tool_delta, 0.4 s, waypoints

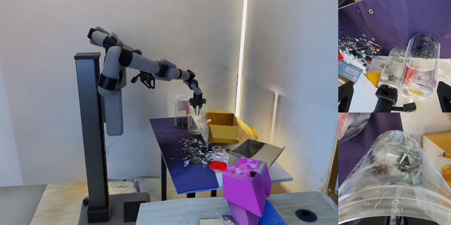R 178 698 1894, -1 100 0, 99 1 -13, 12. L -115 557 2007, 40 85 -35, 21 28 94, 89. Camera 826, 0 34 94, 100 0 0

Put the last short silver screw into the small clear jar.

R501500438500501500541 L500500500500500500500
